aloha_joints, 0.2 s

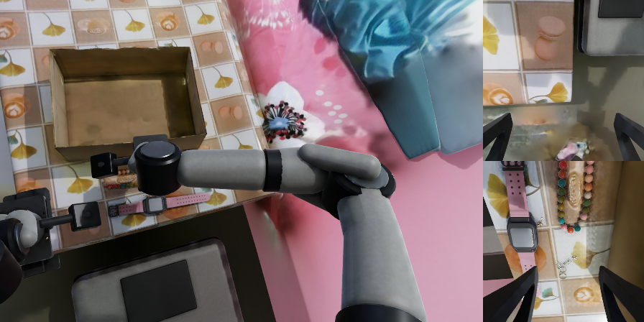R joints -58 30 -75 -112 9 76 -47, 375 -37 98, 1 0 -100, 100 -8 1, 56. L joints -54 73 -76 -142 -5 58 -59, 288 176 131, -5 -1 -100, -100 -1 5, 90. Camera 213 5 798, 19 -32 -93, -26 -93 27
[-0.945, 1.268, -1.318, -2.473, -0.096, 1.017, -1.022, 1.00, -1.010, 0.528, -1.316, -1.962, 0.156, 1.318, -0.814, 0.62]

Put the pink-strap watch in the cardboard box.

[-0.945, 1.268, -1.318, -2.473, -0.096, 1.017, -1.022, 0.99, -0.936, 0.550, -1.328, -2.059, 0.162, 1.396, -0.723, 0.62]
